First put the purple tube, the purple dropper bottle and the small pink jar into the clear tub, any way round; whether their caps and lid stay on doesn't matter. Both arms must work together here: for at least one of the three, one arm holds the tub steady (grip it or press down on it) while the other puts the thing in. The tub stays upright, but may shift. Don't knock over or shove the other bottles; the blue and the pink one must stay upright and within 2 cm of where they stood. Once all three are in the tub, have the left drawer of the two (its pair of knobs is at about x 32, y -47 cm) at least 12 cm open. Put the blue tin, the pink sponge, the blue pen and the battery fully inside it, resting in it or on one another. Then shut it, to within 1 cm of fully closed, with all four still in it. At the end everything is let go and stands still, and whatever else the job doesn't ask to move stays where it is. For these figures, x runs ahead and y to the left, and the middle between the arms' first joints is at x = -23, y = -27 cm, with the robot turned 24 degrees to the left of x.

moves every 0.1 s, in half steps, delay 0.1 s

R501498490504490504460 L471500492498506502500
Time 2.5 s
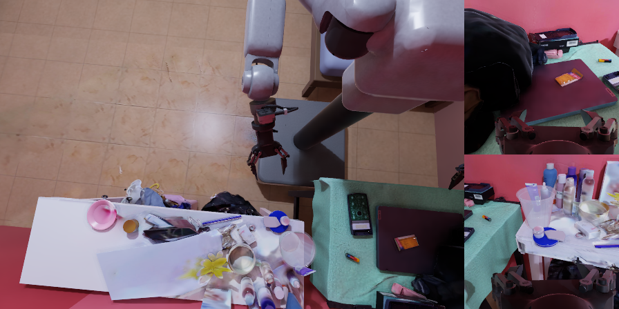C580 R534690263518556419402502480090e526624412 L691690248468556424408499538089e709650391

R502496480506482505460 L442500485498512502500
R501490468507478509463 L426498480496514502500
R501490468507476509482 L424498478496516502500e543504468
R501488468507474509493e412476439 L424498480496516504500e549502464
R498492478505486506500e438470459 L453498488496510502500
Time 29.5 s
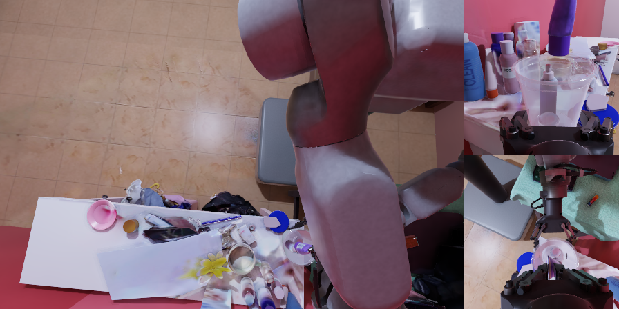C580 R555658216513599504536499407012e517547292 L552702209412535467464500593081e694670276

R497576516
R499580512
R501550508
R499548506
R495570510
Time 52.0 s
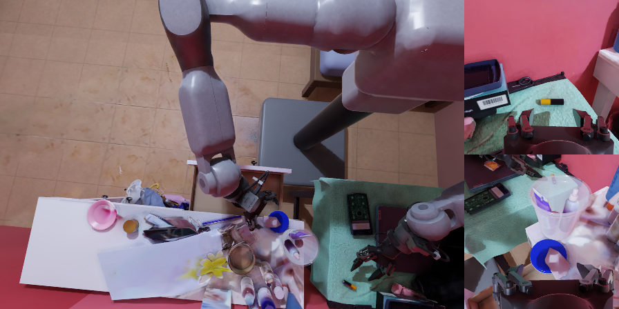C580 R535696231553576463442500419089e479604344 L611710180461558428412500547065e719650270

Le502492496
hold
hold
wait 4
R515518489 L490514481
R530536479 L483528461500502500500
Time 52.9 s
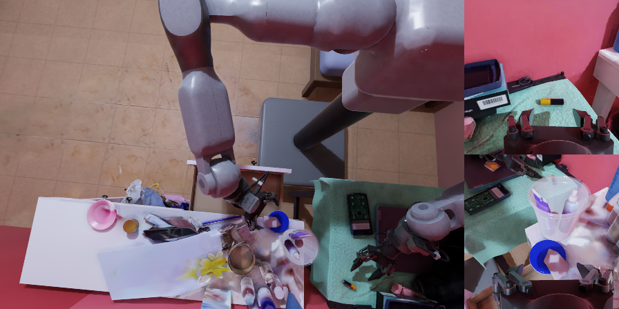C580 R535697230552576462442499419089e479605342 L611711179461558428412500547065e718649269

R540548480 L478536454
R539548485 L484536453
R527538488 L485528465
R521530492 L490520475
R514524495 L492516481
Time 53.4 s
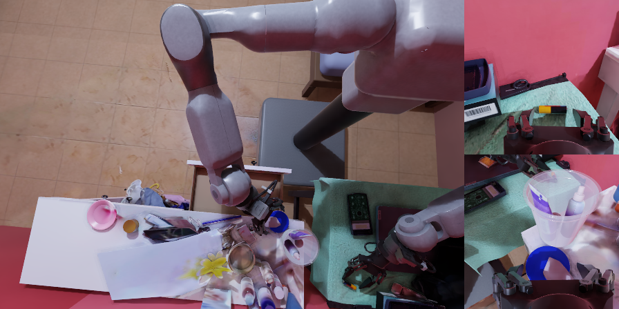C580 R542705225553576462442499418089e479608335 L606718169461558428412500548065e711651265

R512520497 L493514485
R506514499 L495508490e490510503
R504508502 L498502496e496510504
R500504502502500500475 L496502500502500502471
R500504504502500500475 L496504502502502502471
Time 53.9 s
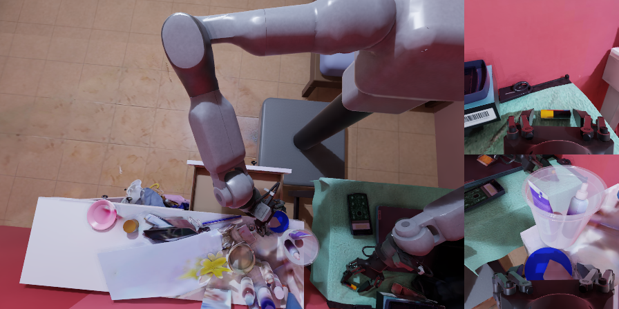C580 R544708224553576463443500418083e479610332 L605719167461557428412500548057e708652265

R500504504502500502482 L498504502500500500479
R500502502500500502490 L500504502500500500489
R500502502500500500490 L498504502500500500489
R500504502500500500490 L496504504502500500489
R498496504 L498488504
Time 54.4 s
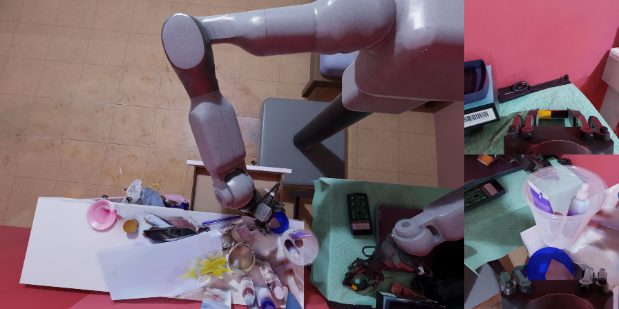C580 R544708224553576463443500418075e479610332 L605719167461557428412500548048e709652265

R498488504 L498472504
R495478506 L498450500
R493474507 L498444496
R490478505 L496448498
R492482505 L498460500
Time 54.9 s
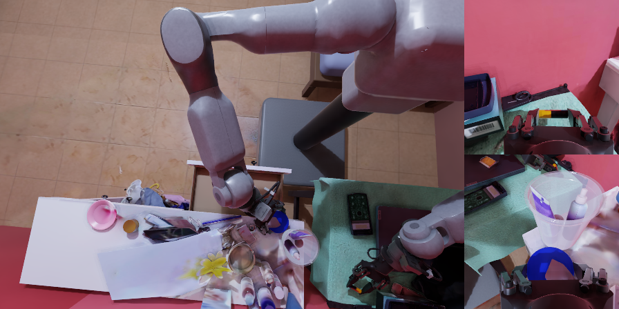C580 R543704225553577463443500418075e479608334 L605709168461558428412500548048e710650264

R494490505 L498476500
R493482507 L498466498
R489472509 L500452500
R488476505 L498458496
R492490503 L498480498
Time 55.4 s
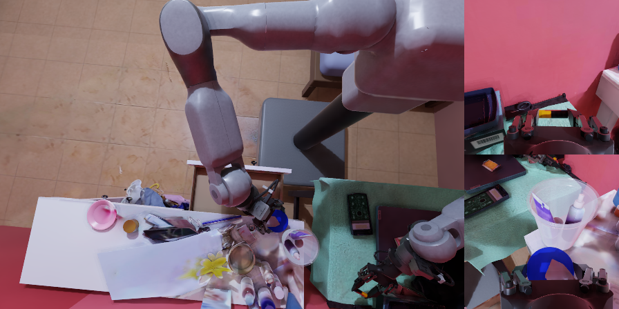C580 R541699226553576463443500418075e479607337 L605700167461557428412500548048e712647263

hold
hold
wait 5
R489502509502510500490 L492502523500512498490
R475502518502520500490 L484500546500522498490
R464504527500528500490 L477500562502528496490
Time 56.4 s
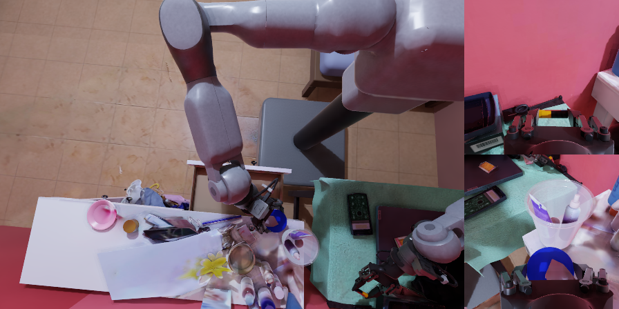C580 R539699227550577460437500422075e479605341 L604701172456558432416500554048e714645264

R459504534500532500490 L472496569502532496490
R467506531502524500490 L476494552500526498490e521464492
R467504531502524500490 L480498552500524496490e521460490
R462504529500528500490 L475496562500528496490
R468506529502524500490 L479496554502524498490
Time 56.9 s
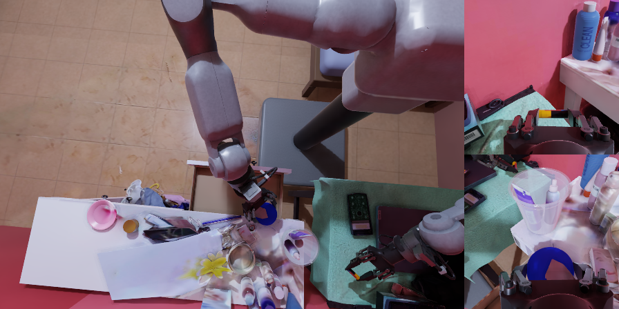C580 R530699233539576448420500440075e480600353 L598701187443561445432502573048e720639264

R468504529502524500490 L481498554502526496490
R464502529500528500490 L477496560500530496490
R468504529500524500490 L482498552500524496490e509464489
R470506529502524500490 L483500554502524496490e505462486
R466506527500528500490 L477496562502530496490
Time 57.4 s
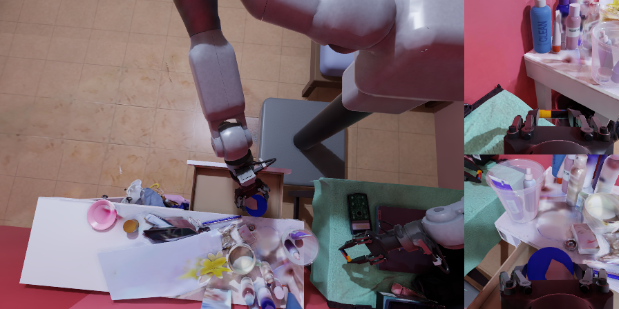C580 R522700239527577441409500458075e482596362 L593701201434563460449502586048e722633263

R472506525500522500490 L480498552500524498490
R478512524502520500490 L482500552500524498490
R478516520500524500490 L479500564502530496490
R483516517500520498490 L480496552502524496490e492468483
R489534515502508498490 L478496552500524496490e488466479
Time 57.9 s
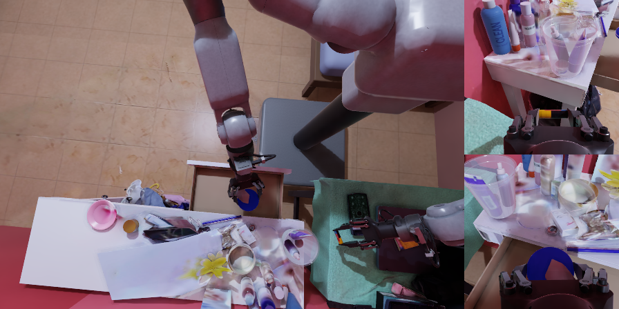C580 R516702244515576437403500477075e484594365 L589701215429566476470502595048e722628260

R489550509 L473498565500530498490
R491550509 L479498554502526498490
R497552506 L476498550502526496490
R500560502 L469498557500532496490
R502550504 L474500542500524498490
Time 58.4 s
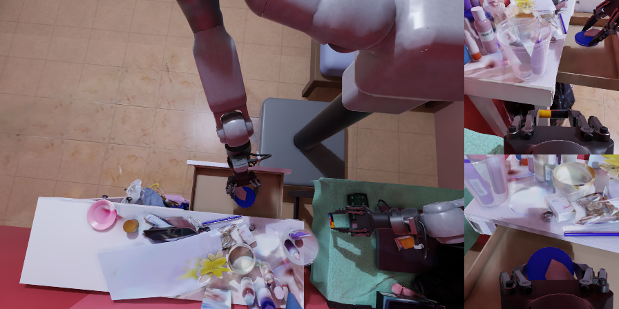C580 R514713245514576437402500478075e482595361 L582700231427568496495501600048e717623255

R502542504 L471502537500522498490
R500538498 L460504544502526496490e451478468
R500532500 L463500535502520496490e455478470
R502524502 L462502525500508498490
R498518500 L450506528
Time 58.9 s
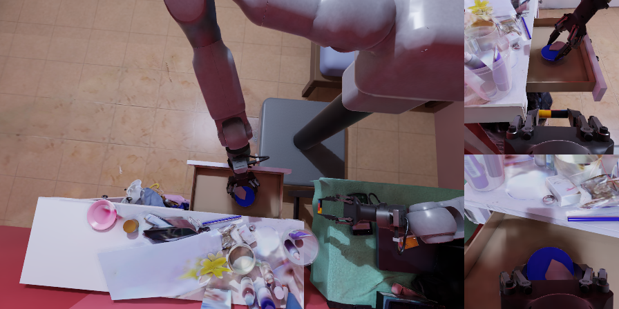C580 R515721245515576437403500478075e481598355 L574701239429570507510500599048e708620250

R498522500 L436508544
R498514500 L456504530
R500508500500500500514 L454504520
R500504500500500500513 L441504517e442498481
R498504500500500502510 L426504524e428500478
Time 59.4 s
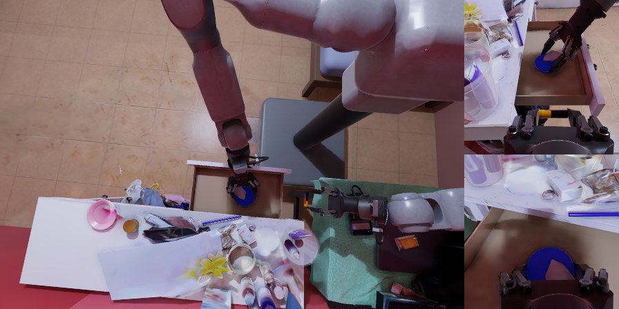C580 R515723245515576437403501478084e480599354 L560702247428569508510499599048e698624247

L455506512
R499484506 L457508508
R499466512 L443512511
R495450510 L425508521e425508490
R495464506 L453506510e449494492
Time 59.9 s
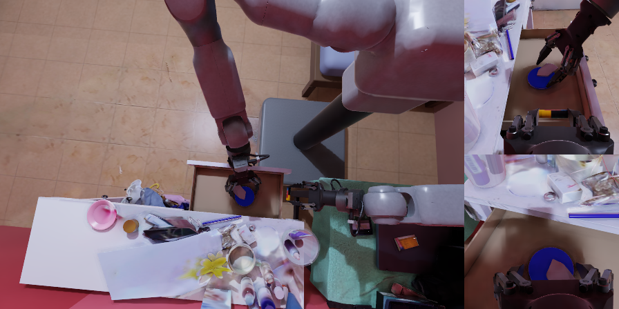C580 R515718248514577438403500477086e481597358 L545703252428569509511499599048e684626244

R494462499498506500460 L458520506
R494456497500512500460 L450534502
R494456495500512500460 L451532512
R495470492500520498466 L462544505
R495480488500530498478 L462556497
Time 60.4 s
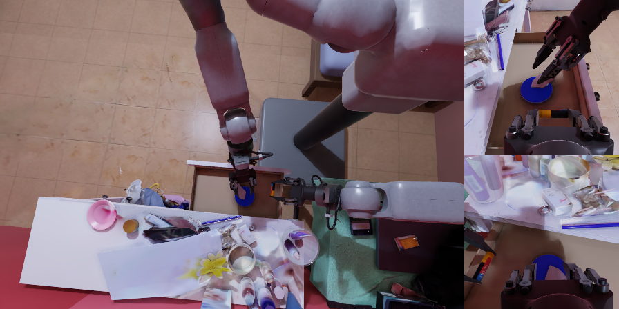C580 R512710247508577437401500488036e483595363 L535710253428569508511499599048e671629244

R503488492500522500489 L472548500
R509490491500522498500 L480542500
R503490488502532498500 L478542498
R508488481500536498500 L482542504
R512486477500536498500 L490536503e489532515
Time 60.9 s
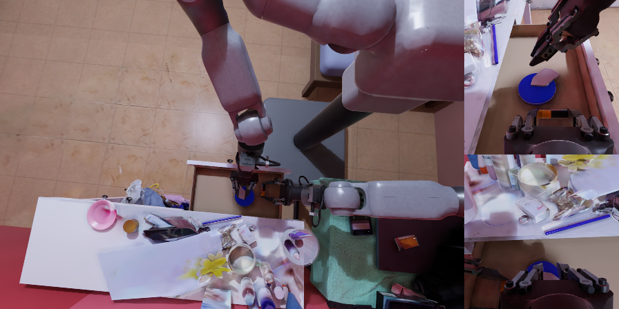C580 R510707245489578438402500518025e482598359 L528721254428569508511499599048e664635246

R514488479502536498500 L498520496498500500515e499526510
R514486475500536498500 L498508500500500500515
R514486471500534498500 L514472497500500500512
R512486473500534498500 L528446494
R512490477500518498500 L518454494
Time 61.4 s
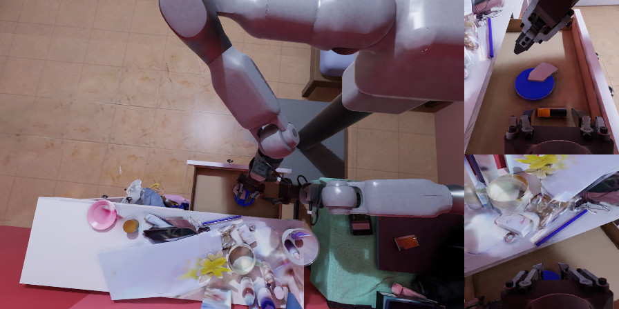C580 R510704242469579447414501551025e479604344 L531719254429570508510499599061e666636247

R510492479500516498500 L518456498
R497492484500524500500 L532450499
R504490480500522500500 L533442489
R504492480500522498500 L538444493
R502492480500524498500 L548450496
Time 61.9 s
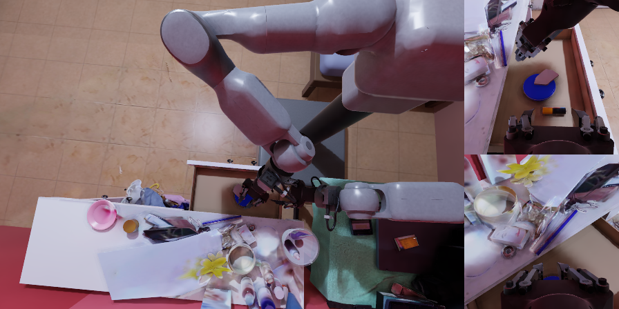C580 R510702239461580454425501566025e479608331 L538708253429570508511499599061e676629244

R502492480500524500500 L555448489
R505494484500514500500 L534464495
R505494484500514500500 L534466497e532452493
R497492488500520500500 L548462496e542442494
R502492482500522498500 L561454483
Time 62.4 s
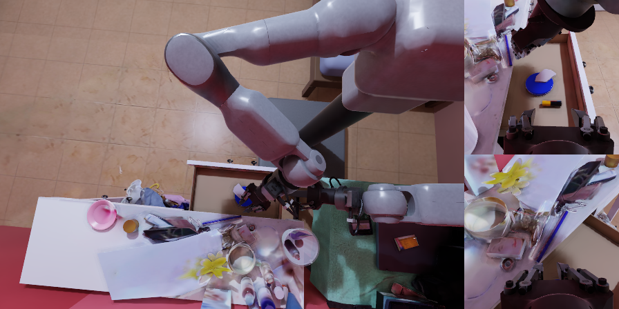C580 R509701236453580462438500579025e481610320 L550698250428569508510499599061e687621243

R503494486500516498500 L540470495
R503494486500516500500e510492457 L538470499
R499494488500520500500e514484449 L548464496e541446505
R499492484500520500500 L551460488e543436506
R499490486500516500500 L540468493
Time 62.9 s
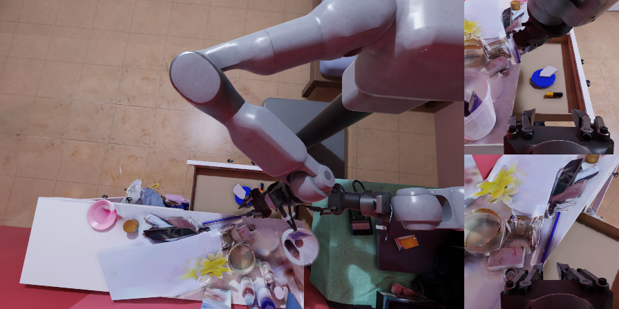C580 R509700234448581471453501588025e483608310 L562689248428569507510500599061e698611244

R499490486500516502500 L532476497
R497490486500516502500 L528480498
R497490484500514502500 L524484498e514460505
R497492488500512502500 L518488498e508458503
R497494490500510502500 L516490497
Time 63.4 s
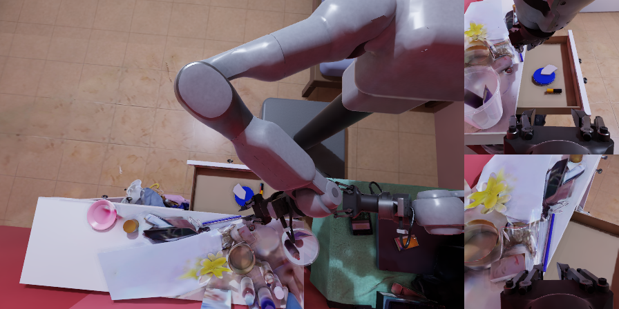C580 R508698232445581479465501594025e487601301 L568684247428569508511500599061e704603246

R497494492500508500500 L514492497
R497496494 L508494499
R497496494500512500500e516476473 L502496500e494476499
R497496492502520500500e525468460 Le492472499
R496488482500522502500
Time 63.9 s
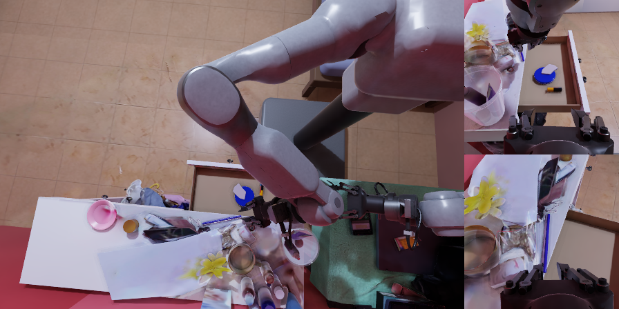C580 R508698232444581486475500597025e489597296 L570683247428569508510499599061e705599246

R497490484500518502500
R497494490500508502500
R498496496
hold
hold
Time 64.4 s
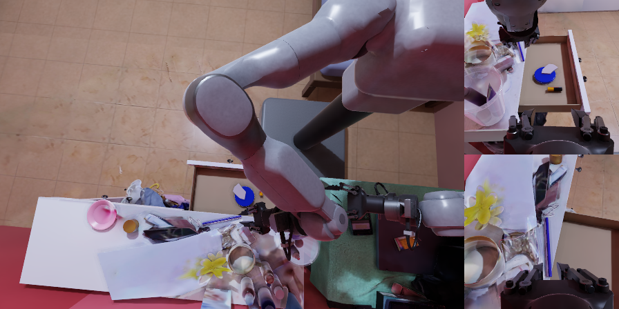C580 R507697230442581490482500598025e492594292 L570683247429569508511500599061e704597246

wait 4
R492510497501500490500
R484518495504500480500
R472522496504502474500
R468522497503502470500
R466530497502504480500
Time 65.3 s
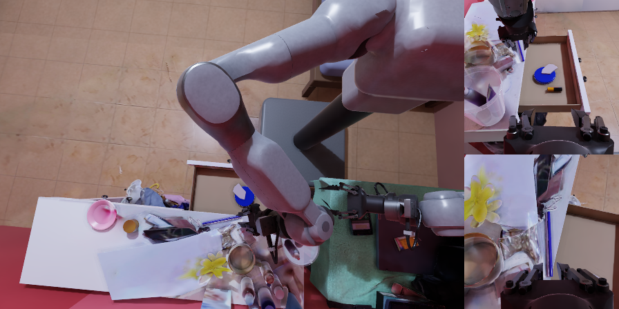C580 R505701229457590492480499598025e488597298 L570683247429569508511500599061e704597246

R464536497499506492500
R480534500e495534510
R486526501e495534508
R490522503
R490520501
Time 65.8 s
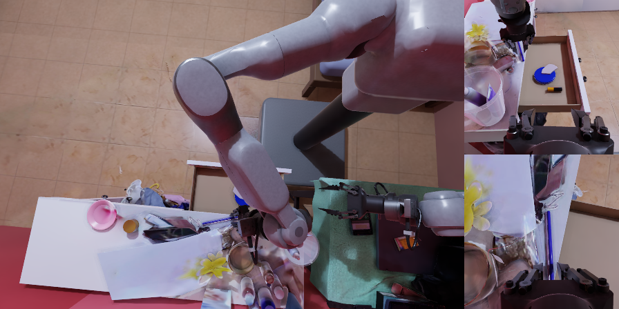C580 R500708229460591493482500598025e486602303 L570683247429569508511500599061e704597246

R492512499
R496506498
R498506502500498500476
R498506502500498500476
R498504504502500500485
